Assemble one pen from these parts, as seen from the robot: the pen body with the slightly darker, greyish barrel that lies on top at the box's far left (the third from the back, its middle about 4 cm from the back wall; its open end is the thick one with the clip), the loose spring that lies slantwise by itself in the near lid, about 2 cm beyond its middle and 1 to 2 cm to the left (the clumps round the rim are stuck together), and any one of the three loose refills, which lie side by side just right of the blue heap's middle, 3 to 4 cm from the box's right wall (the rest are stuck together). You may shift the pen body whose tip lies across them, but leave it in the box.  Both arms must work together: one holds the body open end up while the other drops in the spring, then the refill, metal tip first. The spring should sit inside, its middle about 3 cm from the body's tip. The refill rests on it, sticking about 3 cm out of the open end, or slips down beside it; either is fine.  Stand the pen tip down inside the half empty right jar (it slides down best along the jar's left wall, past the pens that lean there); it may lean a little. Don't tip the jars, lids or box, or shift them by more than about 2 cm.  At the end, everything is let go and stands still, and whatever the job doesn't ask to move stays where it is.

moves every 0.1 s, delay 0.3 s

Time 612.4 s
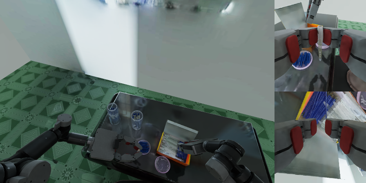C548 R575709325492593536402499479028e606626234 L507690309593537495494501400013e408612270 E500548

Le502506491
Le502506491
R500500500500500500505 Le502506491
Le502506491
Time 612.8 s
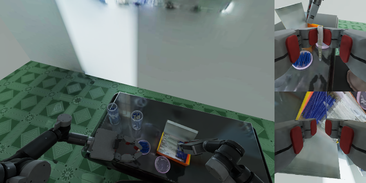C548 R575709325492593536402499479027e606626234 L507690310593537495494500400013e408612270 E500548

Le503506491
Le503506491
Le502506491
Le502506491
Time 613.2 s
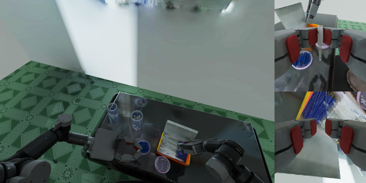C548 R575709325492593536402499479028e606626234 L507690310593537495494500400013e408612270 E500548

Le502506491
Le502506491
Le503506491
Le503506491
